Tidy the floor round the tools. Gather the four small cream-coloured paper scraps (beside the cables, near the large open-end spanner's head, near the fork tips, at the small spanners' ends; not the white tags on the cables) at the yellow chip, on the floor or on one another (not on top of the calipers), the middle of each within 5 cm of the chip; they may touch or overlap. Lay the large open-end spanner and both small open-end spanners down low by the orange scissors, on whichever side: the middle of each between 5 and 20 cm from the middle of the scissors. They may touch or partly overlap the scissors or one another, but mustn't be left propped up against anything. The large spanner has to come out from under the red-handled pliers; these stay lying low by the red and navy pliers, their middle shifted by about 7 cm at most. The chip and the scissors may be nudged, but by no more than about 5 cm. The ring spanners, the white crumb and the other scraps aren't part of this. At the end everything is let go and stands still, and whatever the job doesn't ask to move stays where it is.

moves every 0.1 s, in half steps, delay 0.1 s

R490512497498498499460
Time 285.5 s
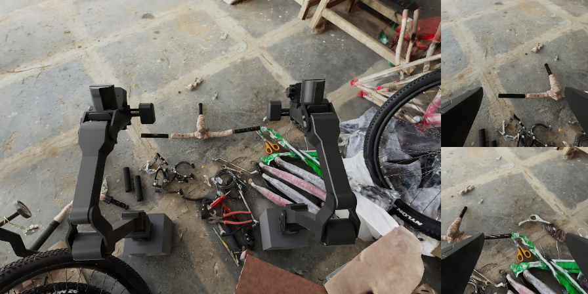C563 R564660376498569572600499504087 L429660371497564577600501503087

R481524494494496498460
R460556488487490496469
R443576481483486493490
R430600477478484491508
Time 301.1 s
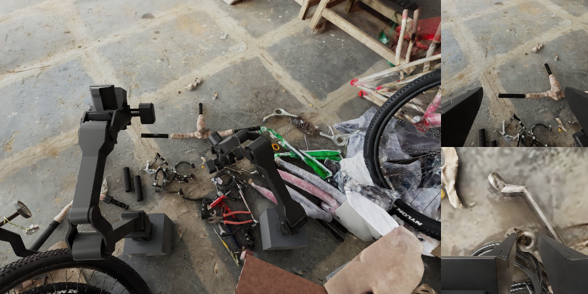C563 R509773367499600504590500544019 L429660371497564577600501503087

R499478496
R508480500500490500490
R515484505500480500490
R540492518501442498490
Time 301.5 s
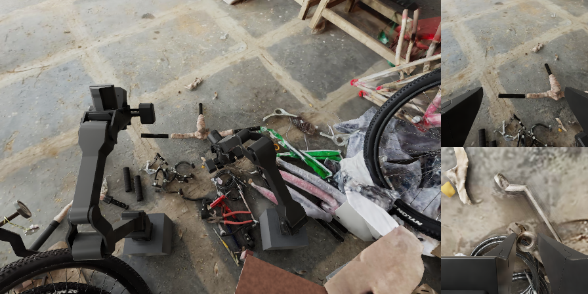C563 R509769367499600503588500547019 L429660371497564577600501503087

R564496530501408496490
R579500536501390496490
R581500537501386496490
R581500537501384496490
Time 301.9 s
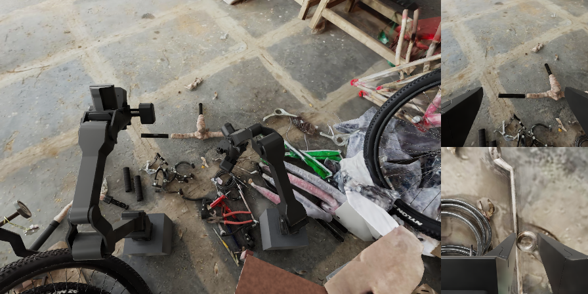C563 R521769373497600501545500590019 L429660371497564577600501503087

R583500537503382497490
R583500537503382497490
R583500537501382496490
R581500537501384496490
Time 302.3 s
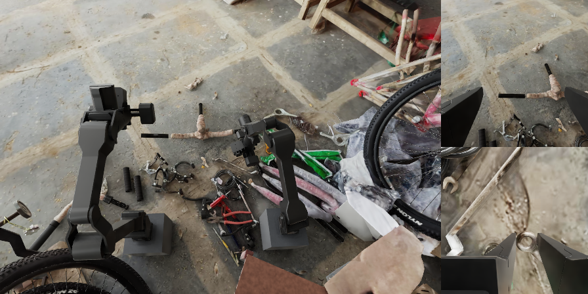C563 R536769381497600499466500594019 L429660371497564577600501503087

R579500536501384496490
R557514526501418496490
R533526514501450498490
R511536503501482498490
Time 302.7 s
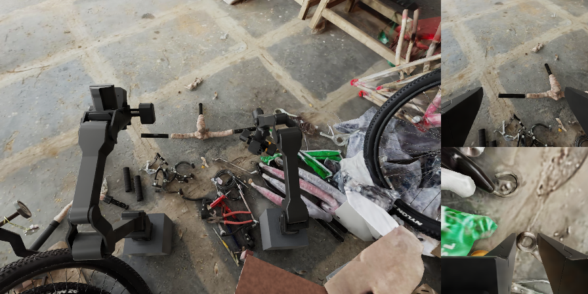C563 R549770386499600496415501553019 L429660371497564577600501503087

R502538501
R498524499
R498508499
hold
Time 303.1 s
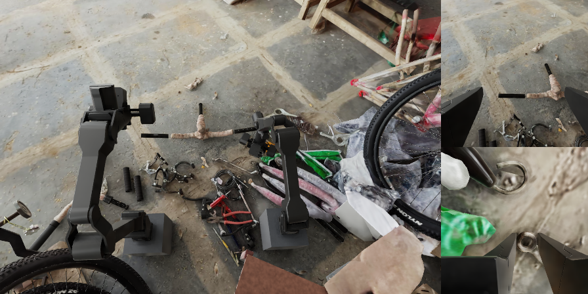C563 R549776386499600497412501548019 L429660371497564577600501503087

hold
hold
R500500500500500500515
R501500498500500500515
R500500500500500500513
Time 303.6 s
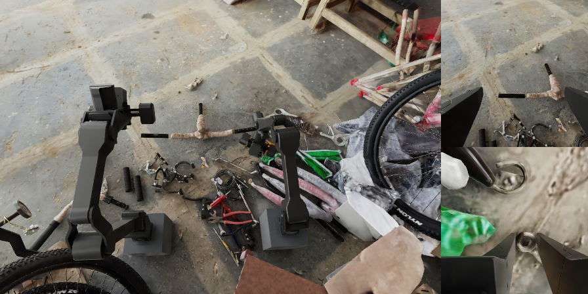C563 R549776386499600497412501548028 L429660371497564577600501503087

hold
hold
hold
hold
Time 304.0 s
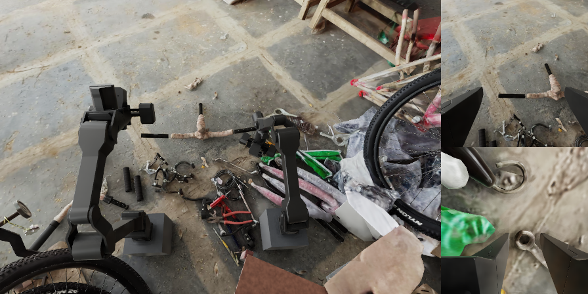C563 R549776386499600497412501548033 L429660371497564577600501503087

R500484500
R500468500
R497464489499520496500
R495468475498540491500
R488484450498574485500
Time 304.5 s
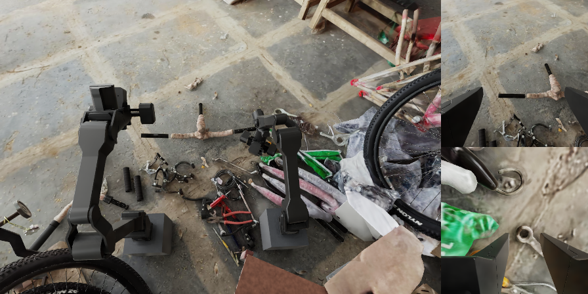C563 R549770384501600496417503555033 L429660371497564577600501503087

R482496436500598479500
R481504425499608475500
R480504427499608475500
R478502427501608477500
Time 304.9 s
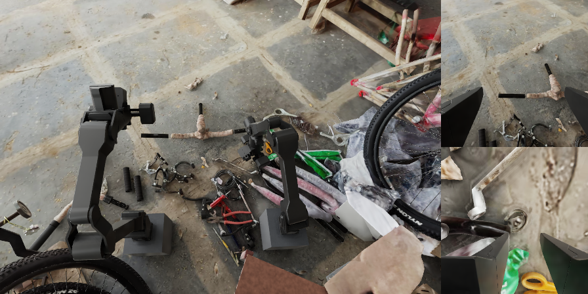C563 R546769373515599492468512594033 L429660371497564577600501503087

R478502427501608477500
R480502427499610475500
R478502427499610475500
R480504429499606477500
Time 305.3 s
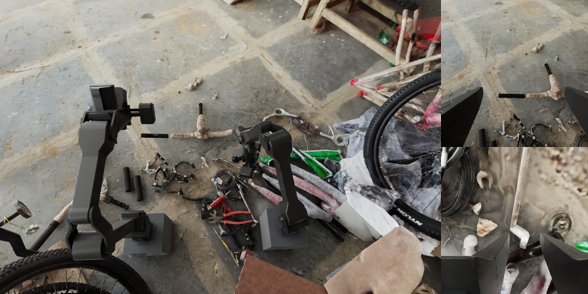C563 R543769359523595480543509590033 L429660371497564577600501503087

R483504432499600477500
R490514455500560487500
R499522477499524496500
R503516490
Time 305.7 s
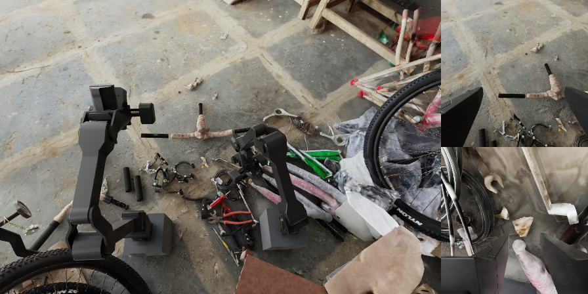C563 R541770348521592468584499554033 L429660371497564577600501503087

R501506498
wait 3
R501502498
R501506496
R501508496501498498500
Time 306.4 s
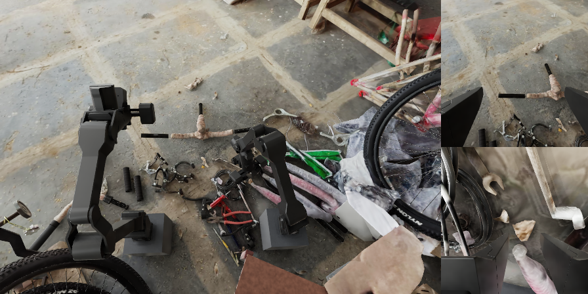C563 R541772348521592468584500555033 L429660371497564577600501503087

R501510496
R503510497
R503508497
R503508497
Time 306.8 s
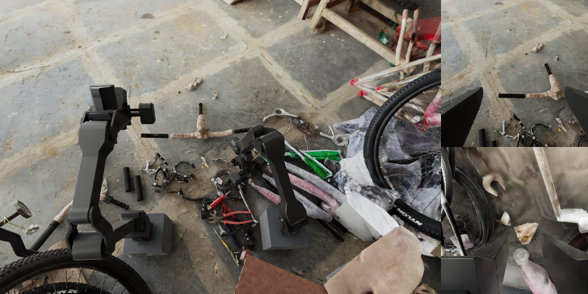C563 R541774347521592468583500555033 L429660371497564577600501503087

R502508499
R502510499
R503510497
R503508497
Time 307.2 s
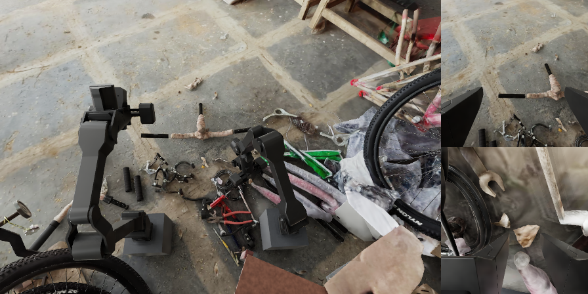C563 R541775347521592468583500555033 L429660371497564577600501503087

R503508497
R501506496
R501506498
R502506501
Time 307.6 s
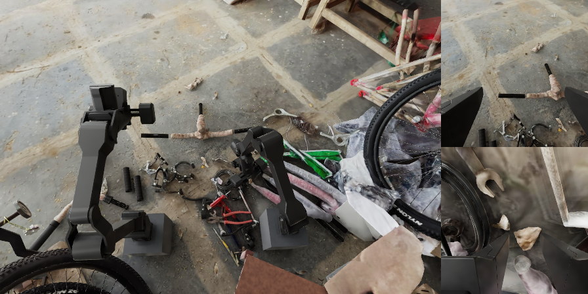C563 R541777346521592468584500555033 L429660371497564577600501503087

R502506501
R500500500
R500500500
R500500500
R499498502
hold
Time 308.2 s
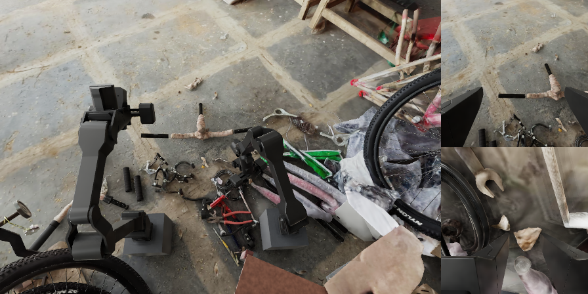C563 R542777346522592468584500555033 L429660371497564577600501503087

hold
R501500502502500501495
R500500500500500500495
R500498500500500500495
R499498502502500501495
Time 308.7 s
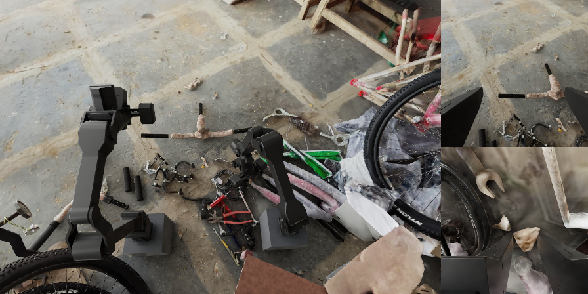C563 R541777346521592468583500555026 L429660371497564577600501503087

R500500500500500500495
R500500500500500500495
R500500500500500500495
R501500498500500500495
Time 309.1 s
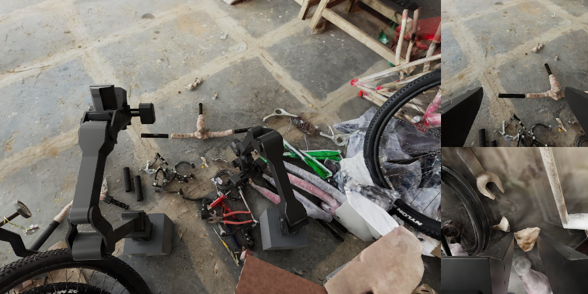C563 R541777346521592468583500555023 L429660371497564577600501503087

R500500500500500500495
R500500500500500500508
hold
R504500507
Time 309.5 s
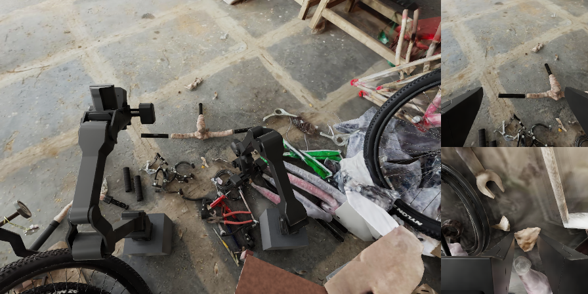C563 R541777346521592468583500555022 L429660371497564577600501503087

R509498513
R508494515
R509494513499498502500
R506488508
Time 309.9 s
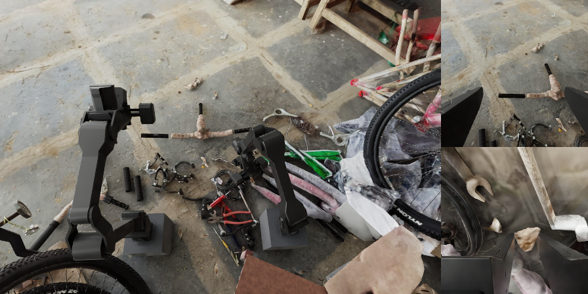C563 R543776348521592468584500555022 L429660371497564577600501503087

R505480506
R503478503
R502478501
R497472503
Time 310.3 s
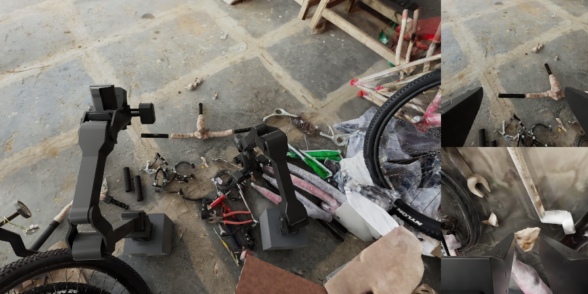C563 R543773350521593468583500555022 L429660371497564577600501503087

R496466505
R473472513500506500500
R451482517500514500500
R416490523500524500500
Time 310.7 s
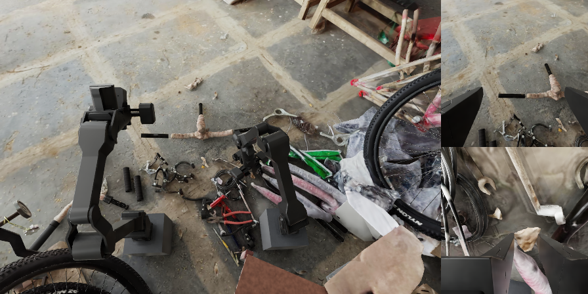C563 R540767352520593468584500554022 L429660371497564577600501503087

R394494527499530502500
R380496531499534502500
R381496529499534502500
R381496527499534502500
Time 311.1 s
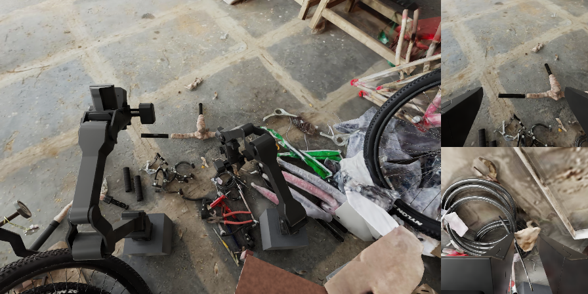C563 R520767357513593465594500535022 L429660371497564577600501503087

R383496529499534502500
R381496529498532501500
R383496529498534499500
R413506520500526500500
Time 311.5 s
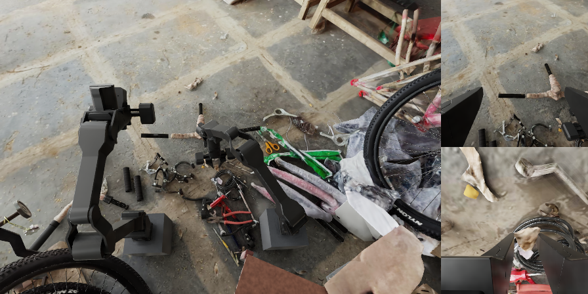C563 R496767362505593462599500513022 L429660371497564577600501503087

R438514511499518502500
R470530497499508502500
R484540491
R500542485
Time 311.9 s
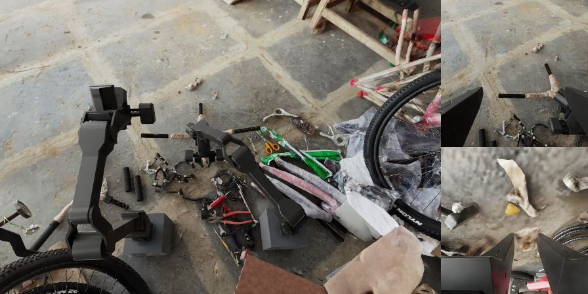C563 R486771363501592462600500502022 L429660371497564577600501503087

R502538488
R500520492
R499508498
hold
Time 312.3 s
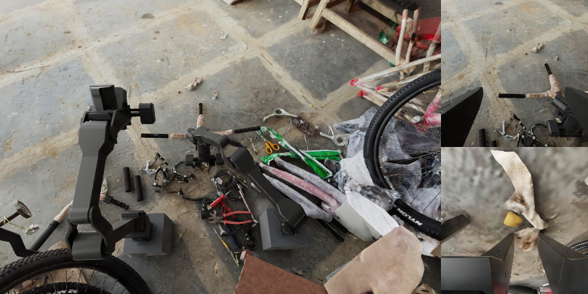C563 R486777361501593462600500502022 L429660371497564577600501503087

hold
hold
hold
R502500501500502500514
R501500498500500500510
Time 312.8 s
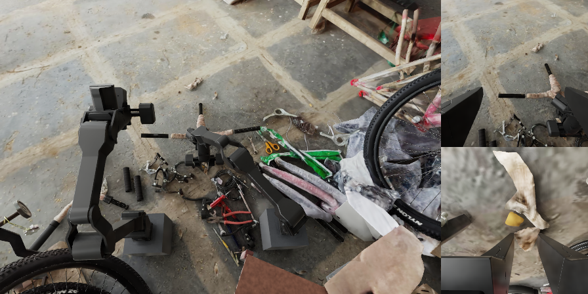C563 R486777361501593462600500502025 L429660371497564577600501503087

hold
hold
hold
hold
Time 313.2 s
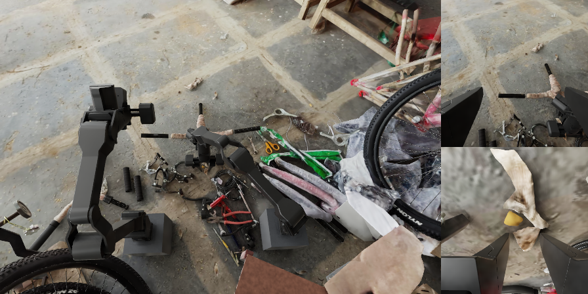C563 R486777361501593462600500502032 L429660371497564577600501503087

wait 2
R500484506
R501468511
R508452515501506498500
R518446516502510499500
